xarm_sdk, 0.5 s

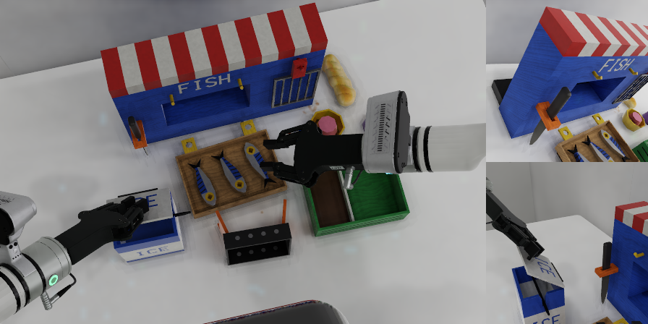R 388 -29 183, 29 84 -46, 94 -33 -1, 26. L 355 173 172, 48 -67 -56, -44 -74 51, 17. Camera 99 70 1032, 32 -6 -95, -19 -98 0
right.set_servo_cartesian([388.0, -28.9, 182.7, -179.3, -62.8, 70.0])
right.set_gripper_position(358)
left.set_servo_cartesian([355.0, 172.8, 172.3, 138.0, -40.6, -0.2])
left.set_gripper_position(230)

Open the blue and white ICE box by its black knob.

right.set_servo_cartesian([388.1, -28.9, 182.8, -179.3, -62.8, 69.9])
right.set_gripper_position(360)
left.set_servo_cartesian([382.4, 173.3, 183.7, 139.7, -19.7, -2.3])
left.set_gripper_position(166)
